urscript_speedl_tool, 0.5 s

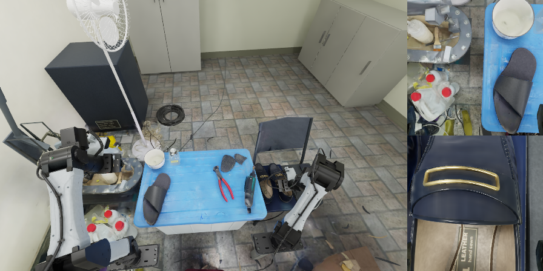R 486 1023 472, -8 87 48, 99 1 15, 98. L -383 582 349, -6 88 46, 99 1 10, 97. Camera 1090, -1 76 65, 100 2 0

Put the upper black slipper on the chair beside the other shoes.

speedl(in_tool([0.059, -0.100, -0.160, 0.01, -0.09, -0.06]), a=5) # right
rq_move(0) # right
speedl(in_tool([0.000, 0.000, 0.000, 0.00, 0.00, 0.00]), a=5) # left
rq_move(0) # left
